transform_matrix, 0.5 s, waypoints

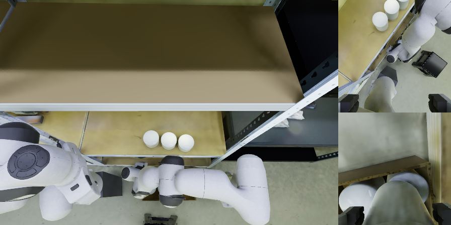R 80 115 -333, 0 -33 -94, 99 -15 5, 78. L 33 224 442, 2 -2 -100, -81 -59 0, 78. Camera -23 -48 1092, 41 0 -91, 2 -100 1
right matrix: 0.159 0.987 0.002 0.080 0.931 -0.149 -0.334 0.115 -0.330 0.054 -0.943 -0.333; gripper: 0.078
left matrix: 0.591 -0.806 0.017 0.033 -0.806 -0.592 -0.022 0.224 0.028 -0.001 -1.000 0.442; gripper: 0.078

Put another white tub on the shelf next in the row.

right matrix: 0.160 0.987 -0.001 0.079 0.929 -0.151 -0.337 0.110 -0.333 0.053 -0.941 -0.330
left matrix: 0.591 -0.806 0.018 0.033 -0.806 -0.591 -0.021 0.224 0.027 -0.002 -1.000 0.442
